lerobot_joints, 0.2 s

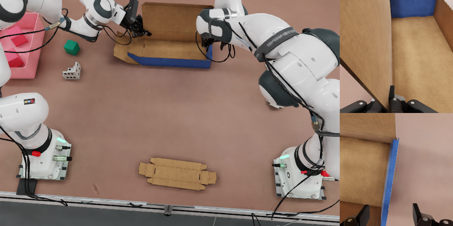R joints 80 37 -48 -110 37 130 1, 497 -164 98, -1 0 -100, 20 -98 0, 66. L joints 18 55 -46 -106 -29 157 109, 598 153 50, 0 -76 -65, -100 3 -3, 4. Camera -302 3 1166, 39 1 -92, 7 -100 2
{"right_j1.pos": 79.7, "right_j2.pos": 36.8, "right_j3.pos": -47.9, "right_j4.pos": -110.1, "right_j5.pos": 37.1, "right_j6.pos": 129.8, "right_j7.pos": 1.5, "right_grip.pos": 75, "left_j1.pos": 18.4, "left_j2.pos": 55.3, "left_j3.pos": -46.5, "left_j4.pos": -106.4, "left_j5.pos": -28.8, "left_j6.pos": 156.9, "left_j7.pos": 109.2, "left_grip.pos": 5}

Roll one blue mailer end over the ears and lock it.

{"right_j1.pos": 79.2, "right_j2.pos": 40.7, "right_j3.pos": -46.0, "right_j4.pos": -109.8, "right_j5.pos": 40.6, "right_j6.pos": 132.7, "right_j7.pos": 10.3, "right_grip.pos": 74, "left_j1.pos": 18.8, "left_j2.pos": 56.2, "left_j3.pos": -46.5, "left_j4.pos": -106.1, "left_j5.pos": -28.6, "left_j6.pos": 156.1, "left_j7.pos": 110.0, "left_grip.pos": 0}
